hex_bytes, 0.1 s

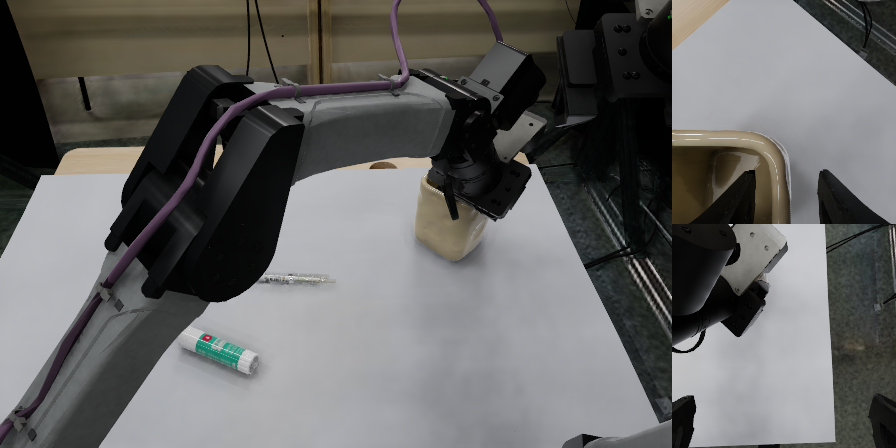R 240 268 402, 0 89 46, 100 0 1, 90. L 196 480 534, 40 80 44, 73 1 -68, 31. Camera 578, 0 70 71, 100 0 0

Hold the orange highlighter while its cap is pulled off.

80080080080080080000084A7FE761800800800A41
